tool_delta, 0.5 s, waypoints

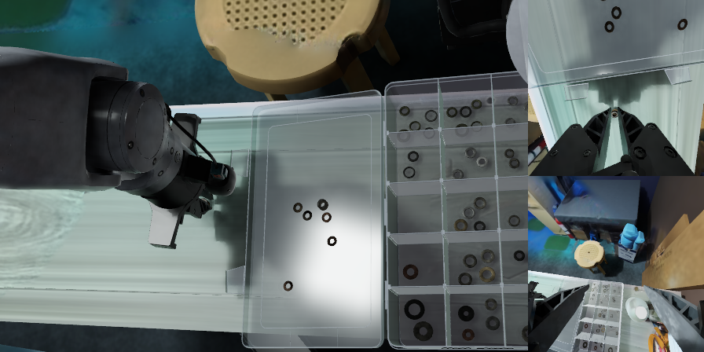R 31 569 300, -6 83 55, 100 4 6, 82. L -334 849 249, 1 100 0, -17 0 -98, 9. Camera 866, -28 91 29, 96 29 0

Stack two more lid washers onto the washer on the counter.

L500499500500500500511
